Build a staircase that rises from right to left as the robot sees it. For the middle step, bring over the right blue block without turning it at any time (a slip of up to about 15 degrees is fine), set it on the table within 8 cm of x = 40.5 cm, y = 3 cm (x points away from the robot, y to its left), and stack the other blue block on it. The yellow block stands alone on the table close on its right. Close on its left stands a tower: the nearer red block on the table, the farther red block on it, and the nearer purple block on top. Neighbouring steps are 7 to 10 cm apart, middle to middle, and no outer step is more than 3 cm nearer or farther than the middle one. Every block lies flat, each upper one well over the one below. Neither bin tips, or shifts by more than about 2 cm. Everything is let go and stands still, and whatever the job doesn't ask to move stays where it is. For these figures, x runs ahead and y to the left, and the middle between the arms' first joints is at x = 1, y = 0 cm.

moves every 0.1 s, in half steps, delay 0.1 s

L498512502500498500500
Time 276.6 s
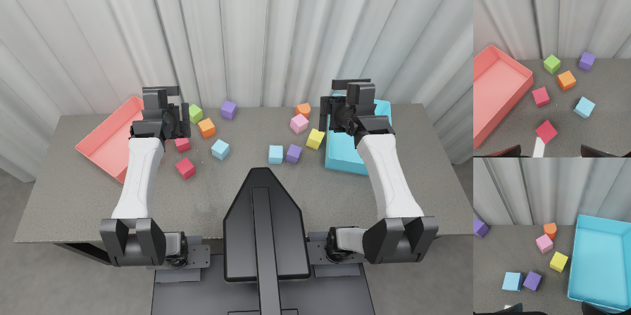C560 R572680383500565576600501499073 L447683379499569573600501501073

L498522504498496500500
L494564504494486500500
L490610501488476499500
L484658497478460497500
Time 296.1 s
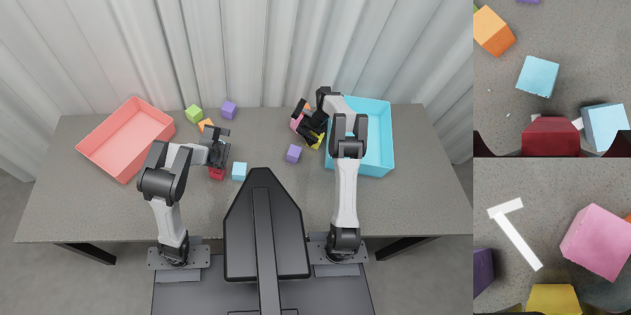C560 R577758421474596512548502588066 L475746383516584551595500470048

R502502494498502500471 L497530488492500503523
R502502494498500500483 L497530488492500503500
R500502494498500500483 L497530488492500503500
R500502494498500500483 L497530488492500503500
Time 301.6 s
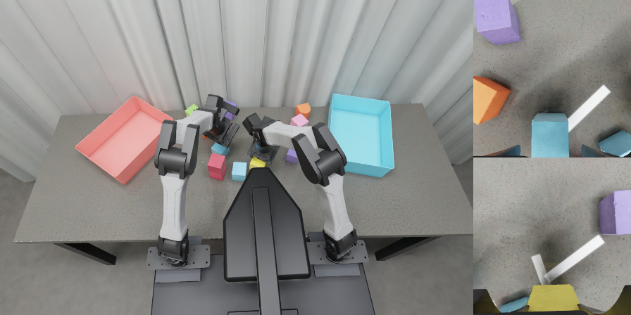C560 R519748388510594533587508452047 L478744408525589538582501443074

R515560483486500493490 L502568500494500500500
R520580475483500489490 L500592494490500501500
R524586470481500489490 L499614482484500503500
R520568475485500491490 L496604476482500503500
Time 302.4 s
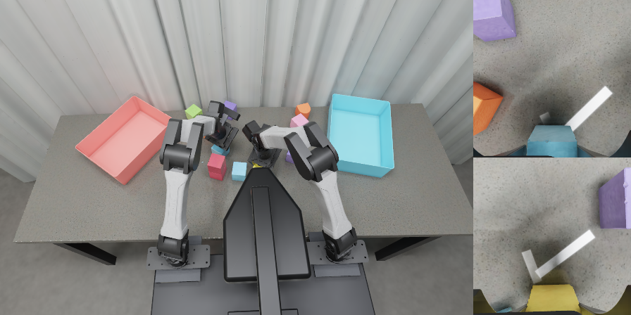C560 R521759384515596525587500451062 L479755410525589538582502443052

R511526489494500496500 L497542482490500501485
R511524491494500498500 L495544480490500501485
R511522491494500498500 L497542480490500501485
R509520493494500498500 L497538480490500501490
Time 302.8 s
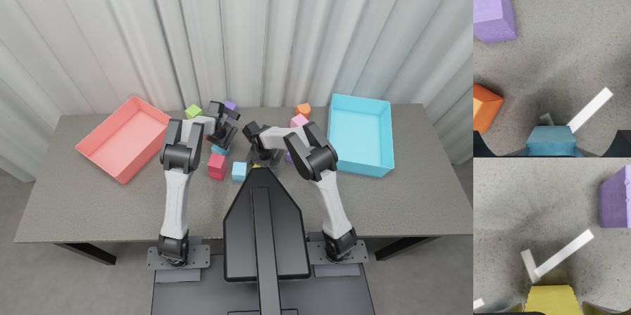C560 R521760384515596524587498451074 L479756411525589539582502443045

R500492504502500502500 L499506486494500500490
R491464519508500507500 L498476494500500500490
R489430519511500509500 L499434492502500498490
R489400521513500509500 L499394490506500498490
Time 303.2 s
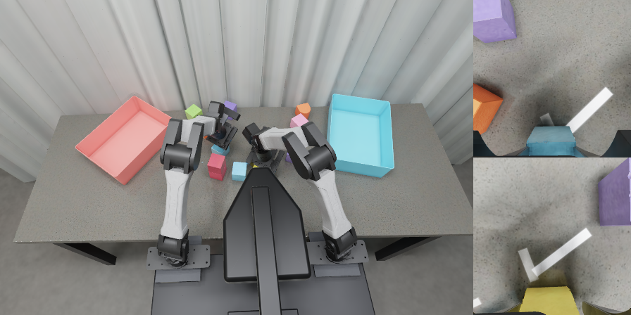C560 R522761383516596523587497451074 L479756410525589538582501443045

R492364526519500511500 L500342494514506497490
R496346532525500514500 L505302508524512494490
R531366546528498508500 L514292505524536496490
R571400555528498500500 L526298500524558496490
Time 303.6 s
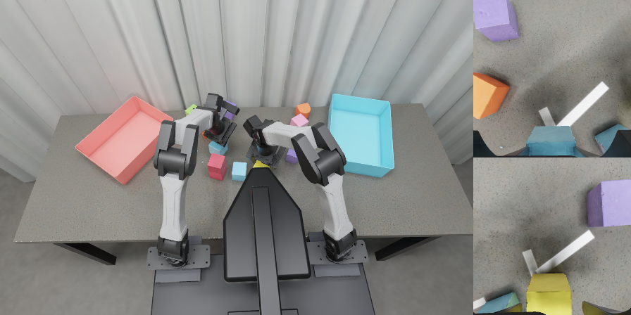C560 R521747384513595528588502452074 L478739406525590535581501441045

R606438559529496490500 L546334477522576497490
R623460554527496484500 L563366452520586499490
R621466548525492480500 L585418431518594499490
R619466550527490480500 L600452420518598499490
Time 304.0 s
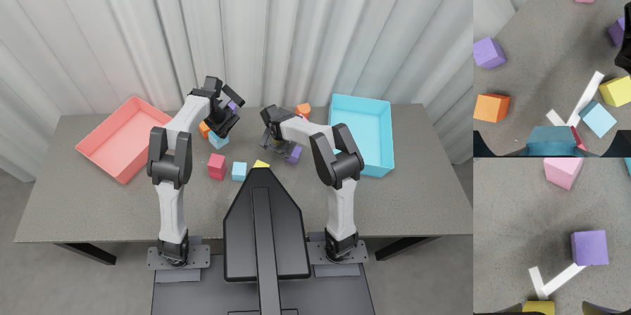C560 R536741394516590540587507452074 L483719400535590528558503418045

R607480545523490482500 L594502416516596499490
R600500535517492483500 L580548407508592503490
R565512514509492487500 L553590427504580502490
R538518501501492490500 L534610448502570502490
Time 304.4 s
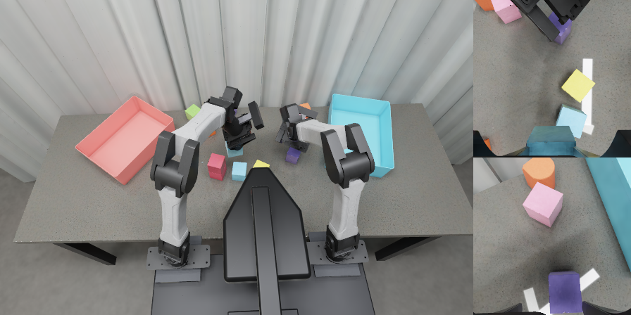C560 R552742402521583551589506454074 L498722388544589513515507401045

R516510495498494494500 L516594469500548502490
R508504497 L504578474496530502490
R506502494 L501540480498518500490
R504502494 L503514484500512498490
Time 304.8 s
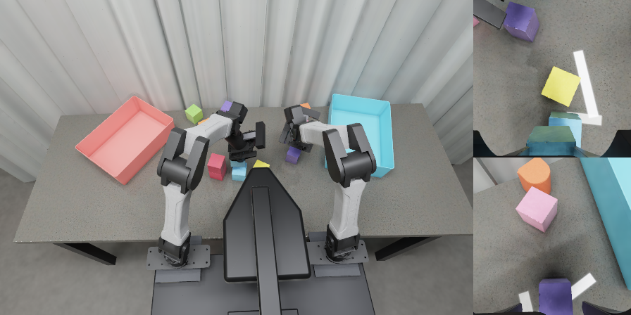C560 R555743402522582552590504457074 L500735385544590504493508401045

R504502496 L503506484498508498490
R504502496 L503508482498506498490
R504502496 L503508482496506498490
L501508480496506498490
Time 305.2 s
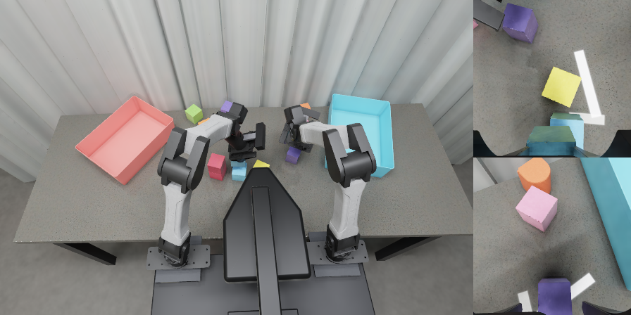C560 R555743402522582552590503457074 L500736385545589504491509401045

L501504484
L501500488
L502496494
L502494496
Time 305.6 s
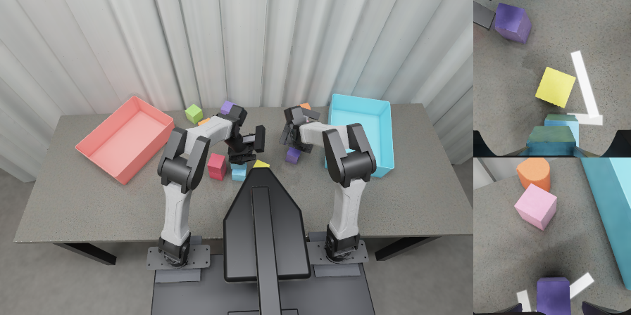C560 R555744401522583552590503457074 L500738383545589501489507401045

L500494498
L500492502
L500492502
L500492502
L500492504
L500492504
L500492504
L500492504
L502492504
L502494504
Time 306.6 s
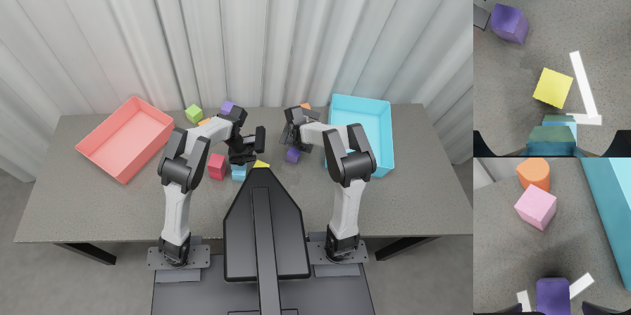C560 R555744401522583552590503457074 L500738382546589500488507401045

L500496502
hold
hold
hold
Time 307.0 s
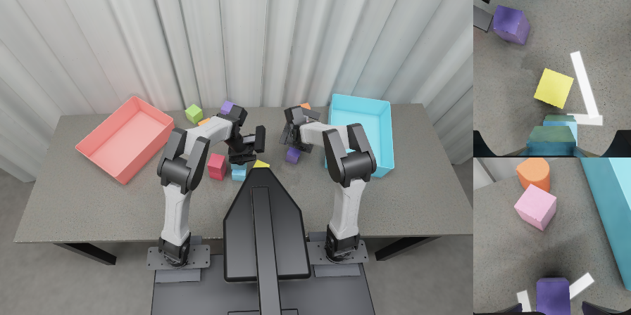C560 R555744401522583552590503457074 L500737383546589501488507401045

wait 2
R500510498 L500506498498500502490
R500522496496500500500 L500512496
R501550492490500497500 L501524486492500505490
R503578490486500497500 L502536476487498507490
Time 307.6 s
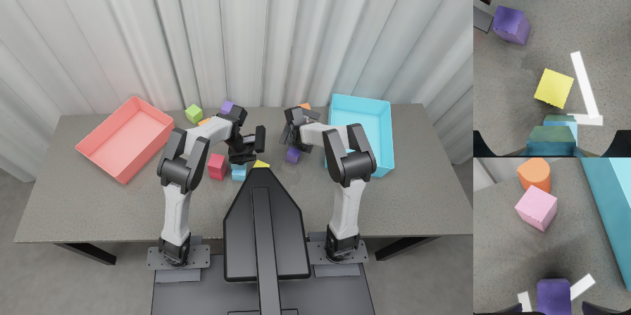C560 R555744402522582553590503457074 L500737383546589501488507401045

R503594488486500497500 L500548474483500509490
R503590490488500497500 L494560474481498511490
R501566492490500497500 L489564477481498511490
R501550490492500497500 L489560481483496509490
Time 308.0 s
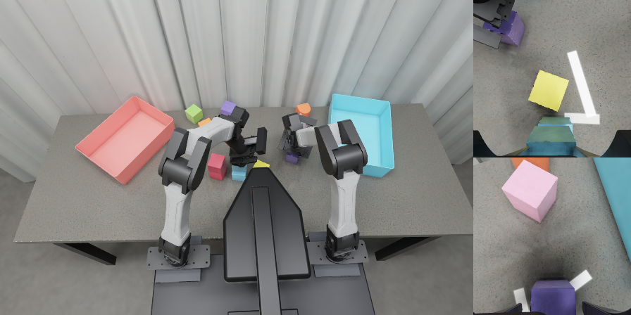C560 R556756401523584549590500457074 L501739381545589498487504401045

R500528494494500500460 L491548485487496507530
R500516498498500500460 L493540487489498507530
R500514498496500500470 L493540487489498507523
R500514496496500500488 L493540487489498507500
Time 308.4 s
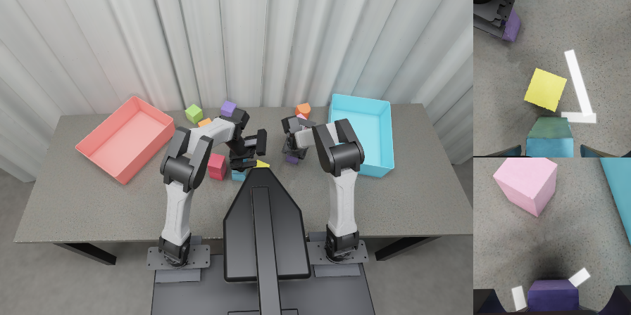C560 R556759401523585548590499457040 L501740380544590497487502401074

R500514496496500500489 L493540487489498507500
R500514496496500500489 L493532489492498505500
R500514496 L496518494496498504500
R498486504502500500490 L504482506504498498500
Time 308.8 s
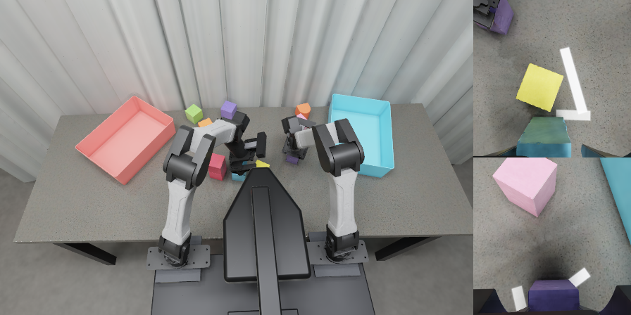C560 R556760401523585547590499457040 L500745379542591493488498401074

R495460510506500502490 L509456517510500495500
R489420507506488502490 L509418517517500491500
R484380507508476503490 L509378517523500487500
R453348513514458505490 L479354517527496486500
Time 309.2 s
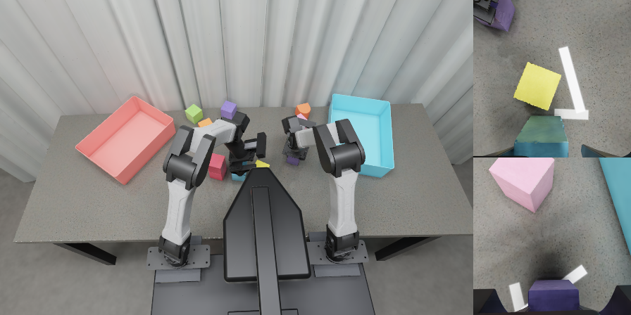C560 R556758398523587544591497459040 L500743378541591493488498401074

R425330519520442507490 L449354513525490486500
R395344511517430509490 L404398504517480491500
R369362505517420509490 L366444495506472494500
R356382500517414509490 L348476488500468496500
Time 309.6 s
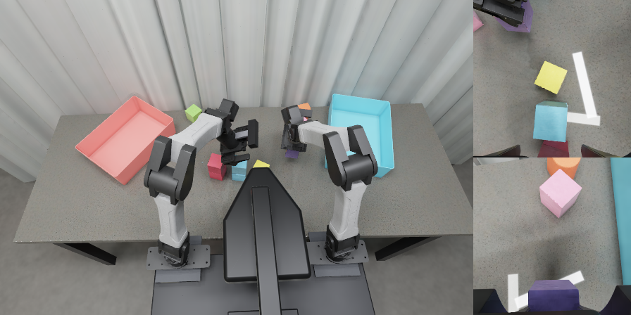C560 R549740397510586550598498483040 L491725379545589505497507400074

R356394494515412509490 L351482484500466496500
R356408490515410509490 L357478486502464494500
R356418488515410509490 L360474489504464494500
R355430484513410509490 L360476489504462496500
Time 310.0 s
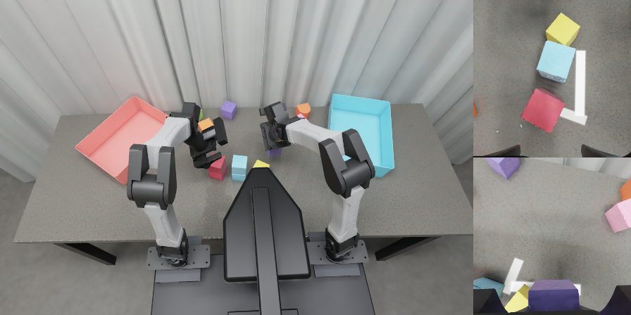C560 R529732394487586549597501525040 L464725376543590511521502402074

R353444482512410507490 L361480487504462496500
R351452480510410507490 L361490483500462498500
R349464474508412505490 L359498481498464498500
R346462470510416507490 L359500485500466500500
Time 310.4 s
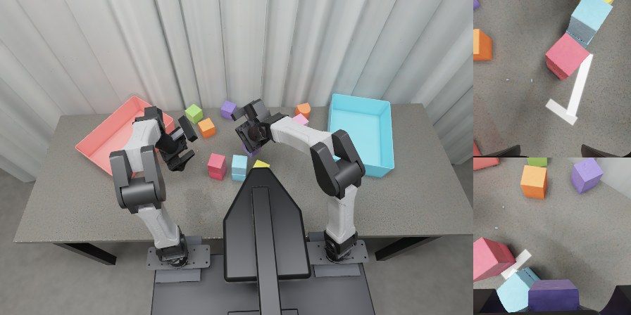C560 R507726391465585540577502564040 L440725373539590518546498411074

R340452471513418509490 L354500492502468500500
R346452472513428509490 L360490501504476502500
R353458474513438509490 L365484505508482505500
R397472483511458509490 L401482511510492507500
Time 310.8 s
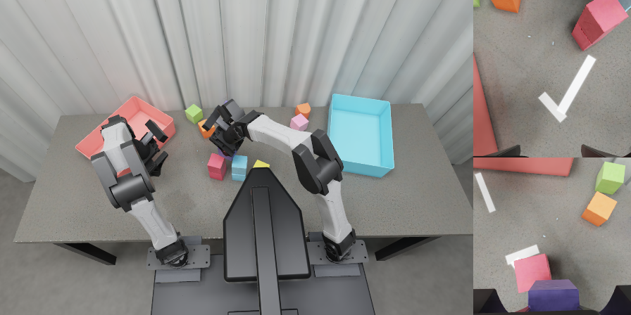C560 R484724386451584524546501589040 L417727369536591522564493424074

R435484490509474509490 L431482511510498507500
R468486496508486507490 L461484509508502505500
R476480504508492507490 L477484511508504505500
R480476505508494507490 L481486511508502503500
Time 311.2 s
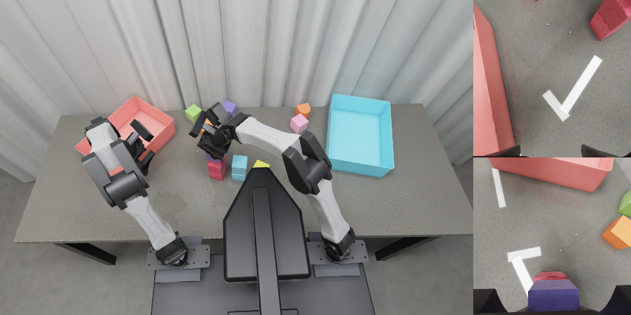C560 R476724384447583519534500594040 L408727369534591525567495426074

R482476505506494506490 L483486509506502502500
R482476505506496506490 L483486509506502502500
R482476505505496508490 L483486511508502503500
R484478503504496506490 L485488509506502502500
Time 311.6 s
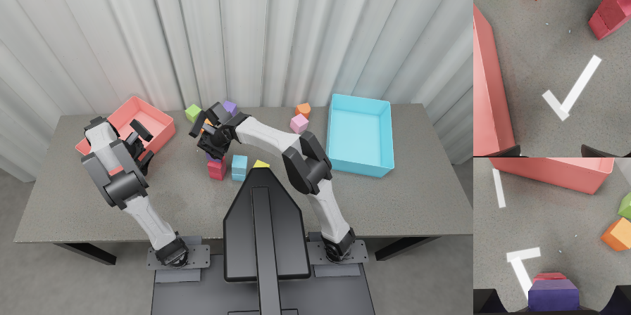C560 R475724384447582519533499594040 L407726369534591525567496426074

R488482501504498504490 L494492506
R492486499 L500496506
R496494496 L502500502
R496496496
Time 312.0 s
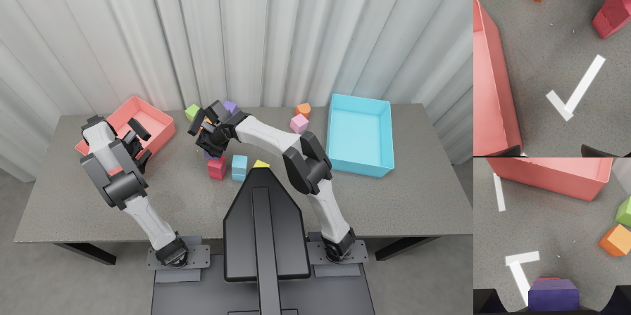C560 R474722385445581520532499595040 L406725370533591526566498425074

R498496496
R498496498
R500496500
R502496500
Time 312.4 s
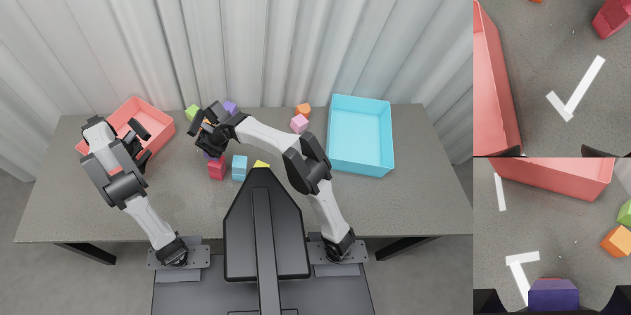C560 R473722385445581520532498595040 L406725370533591526566498425074

R502496500
R502496500
R502496500
R502496500
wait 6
R502504498498500500490
R504510498
R508532495494500494490
R513554491489500489490
R517574487485500485490
R519592485483500483490
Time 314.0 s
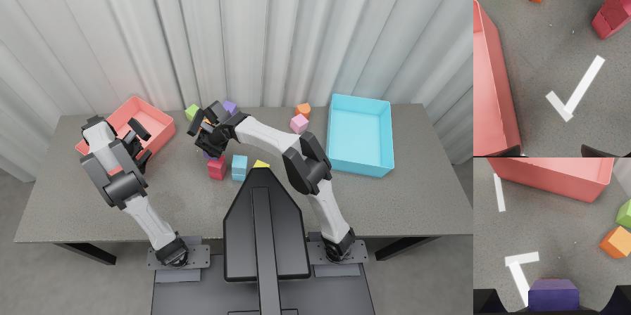C560 R473722385445581520532498595040 L406725370533591526566498425074

R517594487483500483490
R517588487485500485490
R515570489487500487535
R513556491489500489535
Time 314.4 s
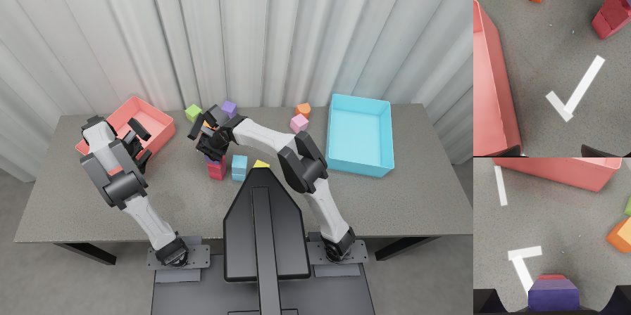C560 R474728384448583517532500595044 L406725370533591526566498425074

R513554491491500491525
R513554491491500491500
R513554491491500491500
R513554491491500489500
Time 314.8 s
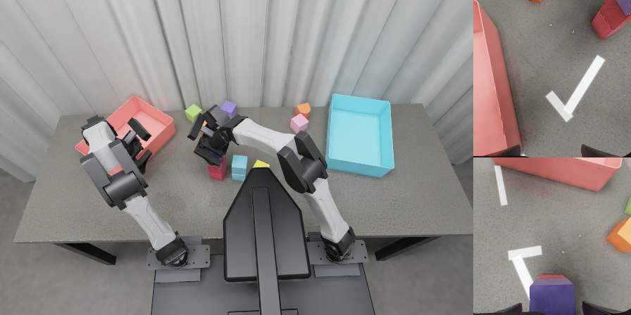C560 R474729384448584517532501595074 L406725370533591526566498425074

R513548491491500491500
R511534493492500493500
R508514497
R498474504504500504500
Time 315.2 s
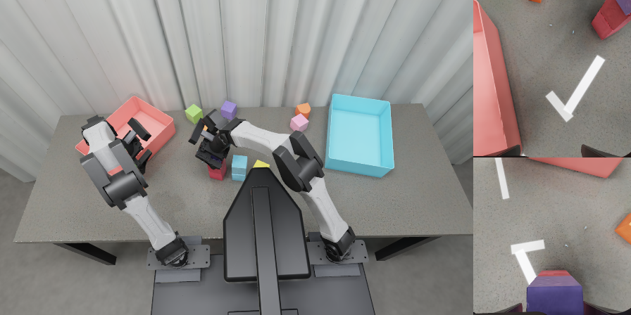C560 R475735383451586514532503595074 L406725370533591526566498425074

R491444509507500509500
R491410509511500513500
R491374509517500517500
R498338504519500519500
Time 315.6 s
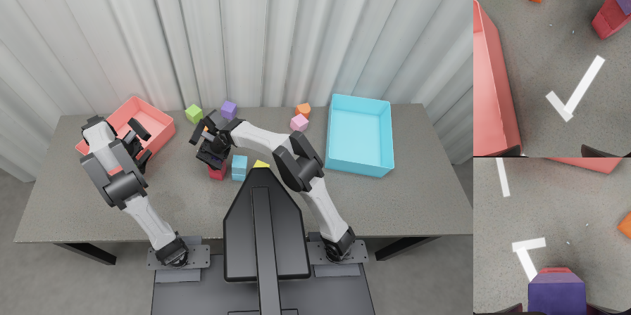C560 R476735382452587513532504595074 L406725370533591526566498425074

R504316498519500519500
R525346480511500513500
R540382467507500509500
R536420468506500506500
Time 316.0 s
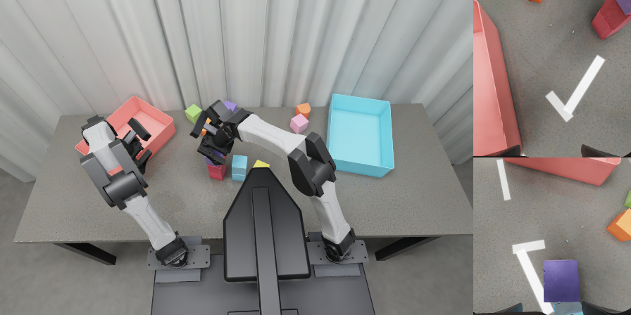C560 R480718378450586515532502595074 L406725370533591526566498425074

R532450472502498502500
R517466485
R509470493
R502462498505500508500
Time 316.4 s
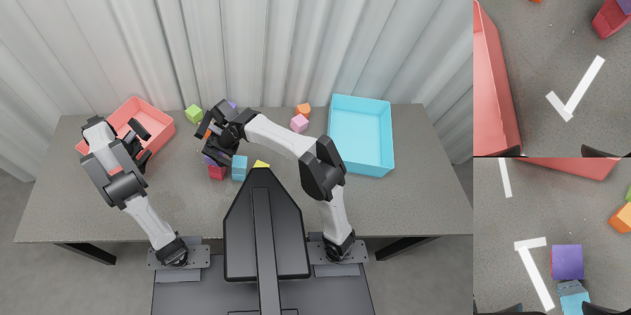C560 R484715374452587513532503595074 L406725370533591526566498425074

R502460500505500508500
R500458500507500509500
R500456502507500509500
R498460504507500509500
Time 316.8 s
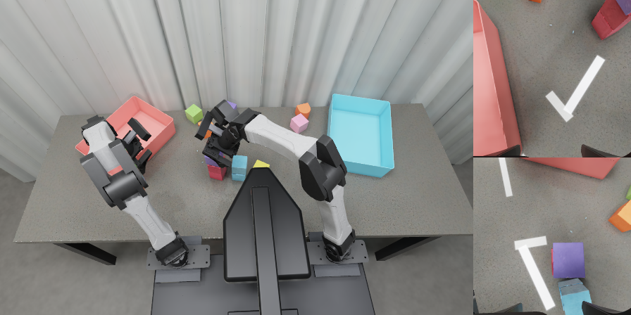C560 R485714374452587513532503595074 L406725370533591526566498425074

R498474504504500506500
R498490502
hold
hold
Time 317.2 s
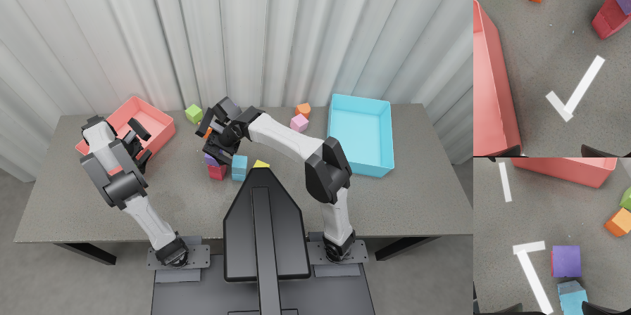C560 R484710374449585515531502595074 L406725370533591526566498425074

hold
hold
hold
hold
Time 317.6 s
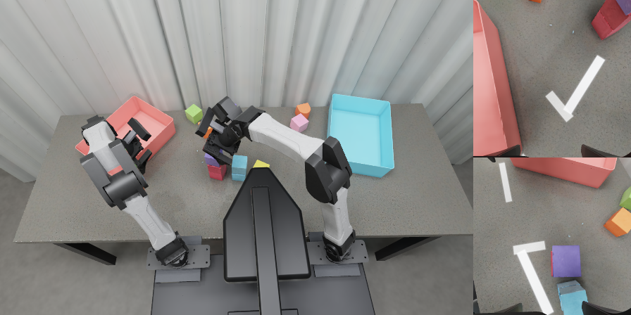C560 R484710374449585515531502595074 L406725370533591526566498425074

hold
hold
hold
hold
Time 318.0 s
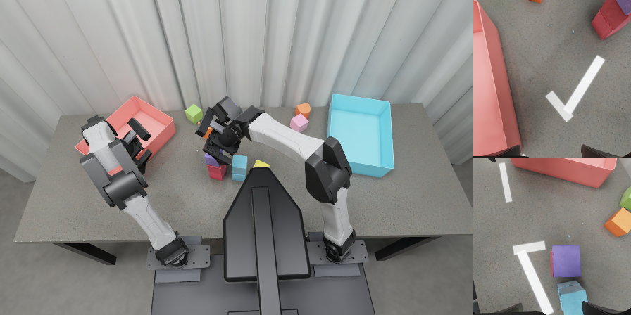C560 R484710374449585515531502595074 L406725370533591526566498425074

hold
hold
hold
hold
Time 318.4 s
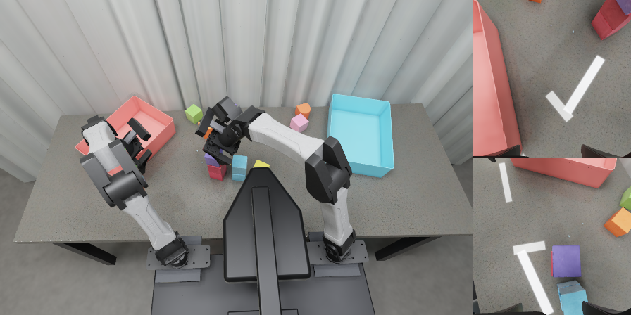C560 R484710374449585515531502595074 L406725370533591526566498425074

done
